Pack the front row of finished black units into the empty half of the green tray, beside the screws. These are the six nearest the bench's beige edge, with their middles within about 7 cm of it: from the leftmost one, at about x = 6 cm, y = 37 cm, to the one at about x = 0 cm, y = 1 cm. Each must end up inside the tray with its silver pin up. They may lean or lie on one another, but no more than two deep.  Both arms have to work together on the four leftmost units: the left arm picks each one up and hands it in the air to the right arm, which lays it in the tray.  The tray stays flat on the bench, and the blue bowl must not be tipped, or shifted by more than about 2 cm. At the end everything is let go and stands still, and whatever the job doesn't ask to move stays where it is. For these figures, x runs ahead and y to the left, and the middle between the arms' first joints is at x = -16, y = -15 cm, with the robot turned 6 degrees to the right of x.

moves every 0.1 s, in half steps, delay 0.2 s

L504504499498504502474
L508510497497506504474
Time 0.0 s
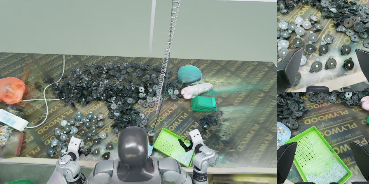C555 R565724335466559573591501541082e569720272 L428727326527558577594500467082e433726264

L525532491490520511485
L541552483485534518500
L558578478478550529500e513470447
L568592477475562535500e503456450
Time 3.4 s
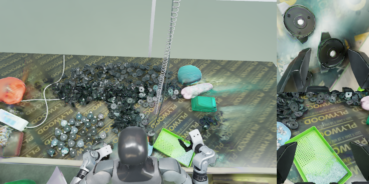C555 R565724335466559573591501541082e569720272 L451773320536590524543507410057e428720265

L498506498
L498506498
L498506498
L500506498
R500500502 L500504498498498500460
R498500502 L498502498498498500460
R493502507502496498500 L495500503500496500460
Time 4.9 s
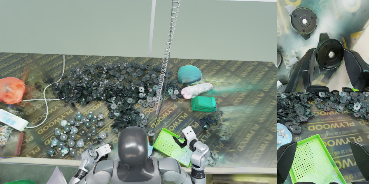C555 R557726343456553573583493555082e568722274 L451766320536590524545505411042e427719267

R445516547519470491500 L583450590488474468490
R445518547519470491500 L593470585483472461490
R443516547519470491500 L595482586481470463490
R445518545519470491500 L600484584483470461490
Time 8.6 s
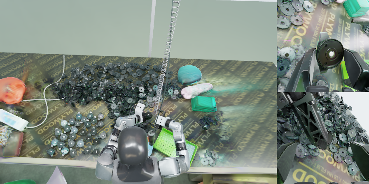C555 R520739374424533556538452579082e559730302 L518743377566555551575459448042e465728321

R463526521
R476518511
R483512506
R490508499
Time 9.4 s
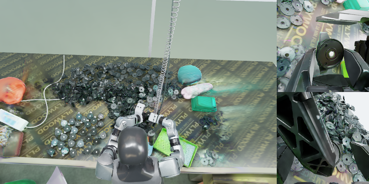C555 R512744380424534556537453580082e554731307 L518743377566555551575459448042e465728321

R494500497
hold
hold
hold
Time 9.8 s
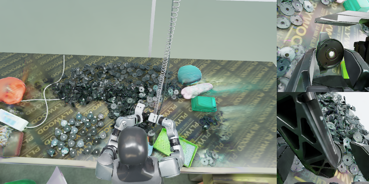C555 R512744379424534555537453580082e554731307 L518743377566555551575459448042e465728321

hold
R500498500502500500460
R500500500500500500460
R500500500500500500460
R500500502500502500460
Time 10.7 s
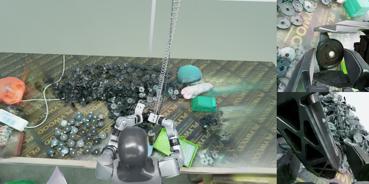C555 R511744379424534555536452580061e553731307 L518743377566555551575459448041e465728321

hold
hold
L498502500500500498514
L496502501500500498508
L492498497498500500506
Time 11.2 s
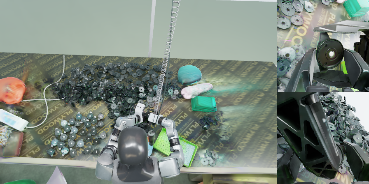C555 R511744380424534555536452580061e553731307 L518743377566555552575459448042e465728321

L484498496
L457480478500500502500
L430464464500500502500
L386474464505502511500
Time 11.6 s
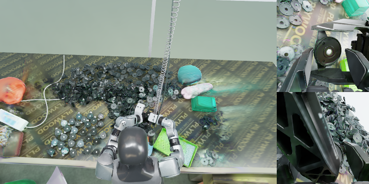C555 R511744380424534555537452580061e553731308 L517742376567555551574459447049e463729321

L359488471510504517500
R505500497498502500490 L338514472512504528500
R507498495496502501490 L348522461510508530500e360472445
R519494482489504505490 L358530446504510533500e366460429
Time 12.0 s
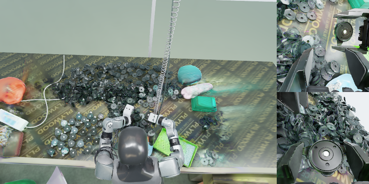C555 R511744380424534555536452580061e554731307 L497739371563558552577467445049e452729317

R530492472481506505490 L363530437501510534500
R541494449468510510490 L382530419493510533500
R545496434462514513490 L372526418495506540500
R547504420456516514490 L379520413490504541500
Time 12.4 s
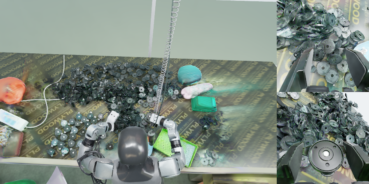C555 R515744375424538553540463584061e556732302 L468747358550573547578485439049e428721303

R546508413454516514490 L379518407490506541500
R540516411451516516490 L390520404489506539500e474426397
R538520410451516516490 L393518409493506537500
R536528414451516516490 L415522430498506532500
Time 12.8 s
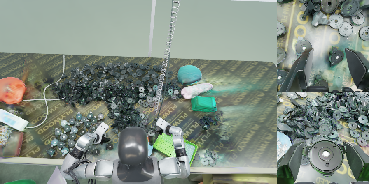C555 R523746359425545549551492586061e560732292 L448754337534588534578494437049e419710285

R534532416452514514490 L424528447500506528500
R528538427458514512490 L449534475503506523500
R523542438462512509490 L463540487502504518500
R516538460471510506490 L476532499500500512500
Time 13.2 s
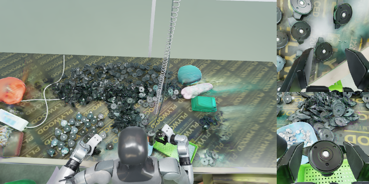C555 R528751347425551542557517580061e561731283 L438759325524593529576501435049e419704273

R512536473477508505490 L480524495499498508500
R508526485485506504490 L482512498499498506500
R504520486490504503490 L482506498499498506500
R503512490494502501490 L482504498499496506500
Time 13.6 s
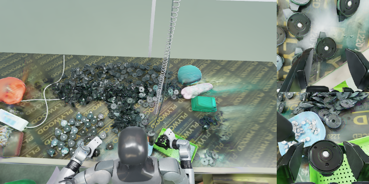C555 R530756341425554538560531574061e561730279 L436764325522593529574504433049e419705272

R503510492 L482504498499496506500
R503508492 L482504498499496506500
R503508492 L486502498499498506500
R501506494 L490500499
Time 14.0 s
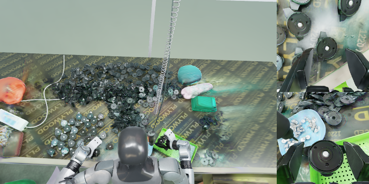C555 R531758340425554538560534572060e561730279 L436764325521593529575504434049e419705271

R501504496 L494500499
hold
hold
hold
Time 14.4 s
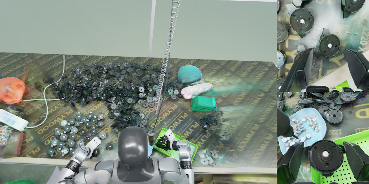C555 R531758339425554537561535572060e561730278 L434764324519594529575505434049e419705271

hold
R502506500 L500504502500500500507
R504512503 L502508502500500500507
R504524503 L504524501
R504534503 L508536501
R502534502 L506542501
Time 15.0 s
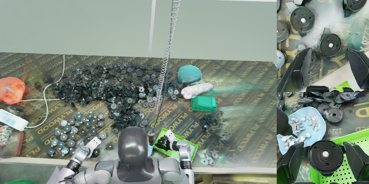C555 R531760339425554537561535571060e560730278 L434765325518594529575506434055e419705272

R502530502 L506542499
R500520502 L505534497
R499512504502498498490 L506526499
R499504504 L506518497
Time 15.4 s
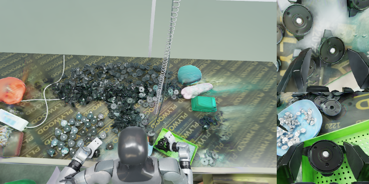C555 R531765339425554537561535571060e559731278 L434771325518594530575506434055e419708273

L506510499
L505510495
L505508495
L505508493
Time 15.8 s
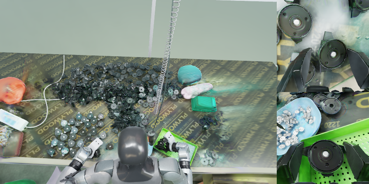C555 R531766339425554537560535572060e559731278 L435773326518594530575507434055e419709274

L505508493
L505508493
L505506495
L505506493
L505508493
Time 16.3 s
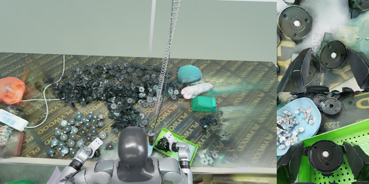C555 R531766340425554537560534572060e559731278 L435773327518594530574507433055e419709274

R500500500500500500514 L505506493496500497460
R500500500500500500509 L505502493496500497460
R500500500500500500507 L501502494498498500460
L501502496498498500460
L499498496498498500460
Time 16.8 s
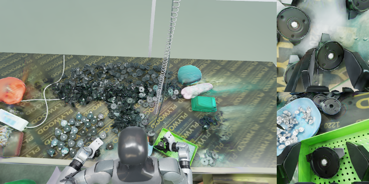C555 R531766340425554537560534572070e559731278 L435773326519593530574506433042e419709274

L499492494498498500460
R500496500 L501462496
R502494498 L508432503503500494490
R506478497 L536414543510496483490
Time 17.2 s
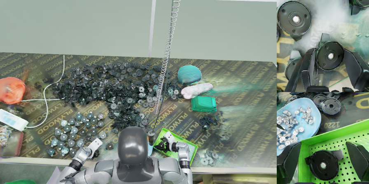C555 R531766340425554537560534572069e559731278 L434771325517594529575506434042e419708274

R513464494 L563412583520494474490
R516442500508496499500 L592428607525492465490
R517426506519494495500 L605452601520490460490
R508422529536486489500 L619474591514490454490
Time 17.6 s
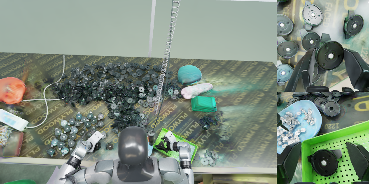C555 R533762339425555537560533573069e560730278 L440758336525589539577506437042e419708278

R500426546549482484500 L622482585512492453490
R492436559557478480500e516494528 L631484578510492453490
R492446561562478476500e512494530 L635478577510492453490e580580580
R487454565562478474500 L646472568508492455490
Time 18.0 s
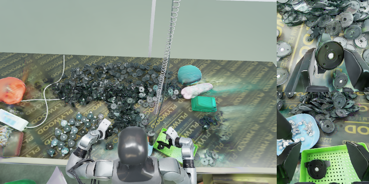C555 R533750345425551542554512583069e563729280 L460750355544572554581494442042e424720293

R483460566562478476500 L647468562506492458490
R483466566560478476500 L653466549501492464490
R481472564556480477500 L661466536499494466490
R480478558547482480500 L658470526496496471490
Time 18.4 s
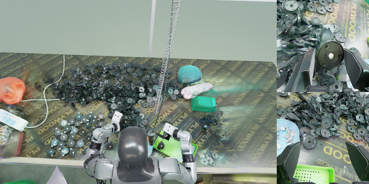C555 R530740358426544550539468586069e564728288 L488744370558553562581472448042e444733307

R481484554539486483500 L644478524497496479490
R482492542526490489500 L611492527500498488490
R483498534519494493500 L583504529503500492490
R487500520510496497500 L554502521505502497490
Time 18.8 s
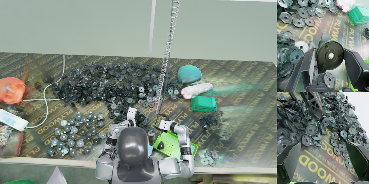C555 R526737368425539553526443578069e563729296 L512742375563546563578457454042e460735313

R490500511506498499500 L541492510505506497490
R495498505 L530482502506508497490
R497496504 L527478498506508497490
R497496504 L525478495506508497490
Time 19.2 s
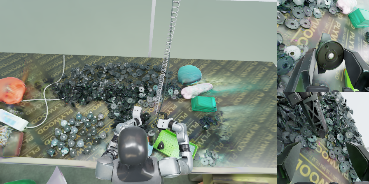C555 R525738370425538554524440576069e562729299 L515745378561547564579457457042e464735314

R499494504 L523476495506508497490
R499494504 L523476495506508497490
R499494504 L523476495506508497490
R500496502 L519482495506506499490
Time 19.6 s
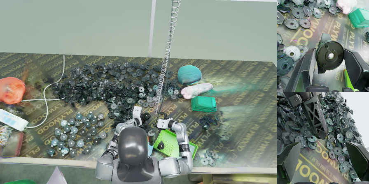C555 R525738370425538554524440576069e562729299 L516745378562546564578457456042e464734314

L515486496504504499490
L508490497
L502494500
hold
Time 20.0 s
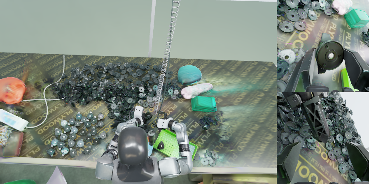C555 R525737370425538554524439576069e562729299 L518743378563544563577457453042e465734315

hold
hold
R495504503500500500509
R491506507500500500509
R475518519502500502506
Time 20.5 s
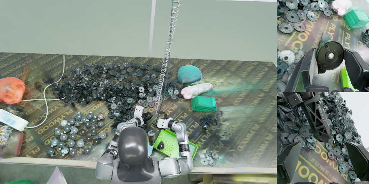C555 R524737370425537554524439576071e562729299 L518743378563544564577457453042e465734315

R462528527
R451534532
R449536531
R456530526
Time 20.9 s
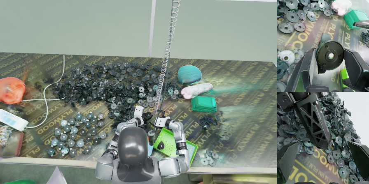C555 R520739374424535555526439575078e559730302 L518743378563544564577457453042e465734315

R465526521
R478518511
R485512504
R492506501
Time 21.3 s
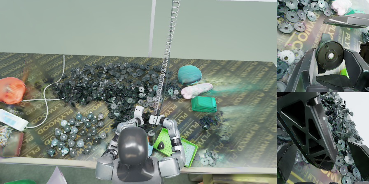C555 R513743379424535555526439575078e555731307 L518743378563544563577457453042e465734315

R492502501
R494500499
R494500499
R494500499
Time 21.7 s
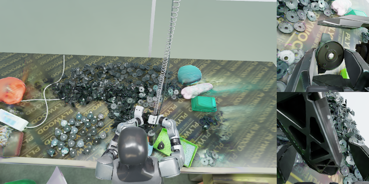C555 R513744379425536555526439575078e554731308 L518743378563544563577457453042e465734315

R494500499
R496500497
hold
hold
hold
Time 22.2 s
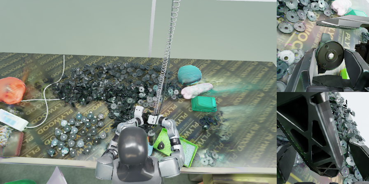C555 R512744379424536554525439575078e554731308 L518743378563544563577457453042e465734315

R498500500500498500460
R498500500500498500460
R500500500500500500460
R502500500500500500460
R502500500500500500460
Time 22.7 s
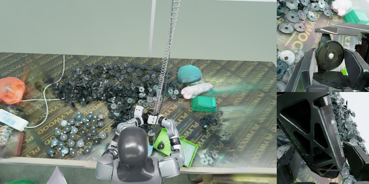C555 R512744379424536554524439575060e554731308 L518743378563544564577457453042e465734315

R500500500500500500460
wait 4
L498502500500500500514
L498504502500500500508
L492500497500500500506
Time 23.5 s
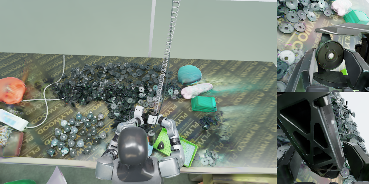C555 R512744379424536554524439575060e554731308 L518743378563544564577457453042e465734315

L485498492
L459484472
L435474457499500504500
L395478457502504512500
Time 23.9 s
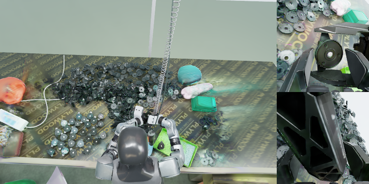C555 R512744379424536554524439575060e554731308 L517742377564544563577457452049e463734314

L365490466505506519500
R504498499 L346510473504508527500
R509498495498502500490 L348518473504510527500
R527494479492502501490 L349524469500510532500
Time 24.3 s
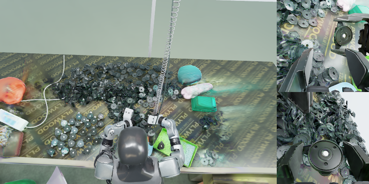C555 R512744379424536554524439575060e555731307 L495740370561549563579467449049e449734310

R545490468488506500490 L349526465497506534500
R568496447480508501490 L355522456495506536500
R580502432476508501490 L352522447493506537500
R589516423474510500490 L357516438489506539500
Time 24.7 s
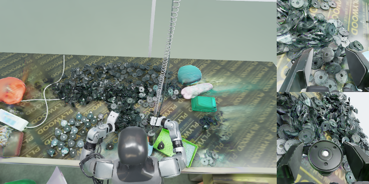C555 R519745373426541552525445579060e558730302 L469745362553563557581483444049e430725300

R587526421473510502490 L360514434488506541500
R574538433477510503490 L367512427486506541500
R562542446480508501490 L369512424486508541500
R543542466486506500490 L375512422487508539500
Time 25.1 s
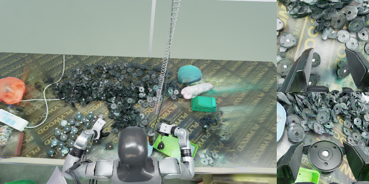C555 R533751359428550548530460586060e564729291 L445751347539580545580493441049e420712286

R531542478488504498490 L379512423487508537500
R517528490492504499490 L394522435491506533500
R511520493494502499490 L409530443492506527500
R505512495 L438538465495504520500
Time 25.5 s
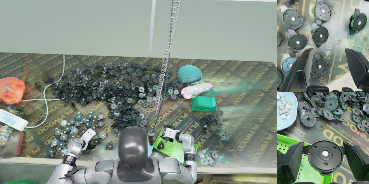C555 R539757355429553547532466588060e565728287 L427757331526591532578499437049e418704275

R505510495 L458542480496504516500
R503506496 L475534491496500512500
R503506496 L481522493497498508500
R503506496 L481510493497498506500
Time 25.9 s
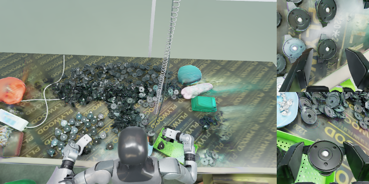C555 R539758354429554546532466589060e565728287 L422763327521593530576504435049e419704271

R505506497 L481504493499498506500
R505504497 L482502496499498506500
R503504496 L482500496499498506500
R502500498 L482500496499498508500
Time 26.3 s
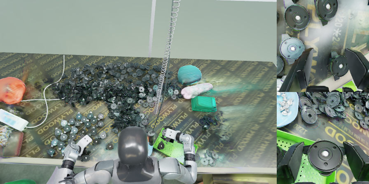C555 R539758354429554546532467589060e565728287 L422764327521593530576503435049e419705272

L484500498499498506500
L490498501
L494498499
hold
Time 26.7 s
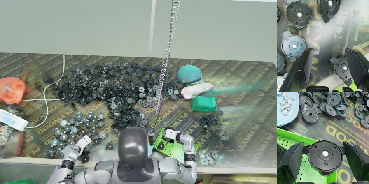C555 R539759354430554546532467589060e565728287 L420764326519594530576505435049e419704271

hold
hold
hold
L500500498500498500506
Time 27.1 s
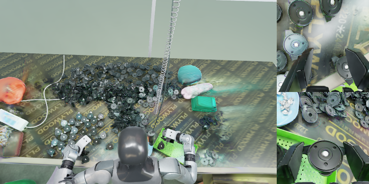C555 R539758354430554546532467589060e565728287 L420764327518594530576506435049e419704271

L501500494500494500506
L502496484504478499505
L502492474506462497500
L503490464509444495500
L502490458508436497500
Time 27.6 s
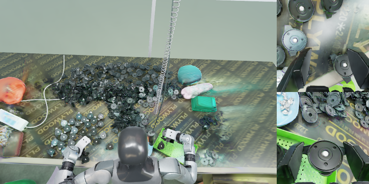C555 R539758354430554546532467589060e565728287 L419764323515593532583506445055e421706267

L502496454508436497500
L502500454506440497500
L503504464505454497500
L504506472502464498500
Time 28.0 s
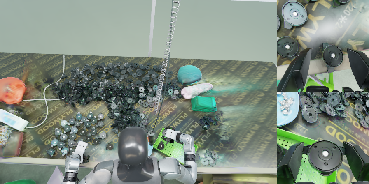C555 R539758354430554546532467589060e565728287 L419763317504591541597507476055e427711259

L504504486502480498500
L505502491500488498500
L505500497
L506502497
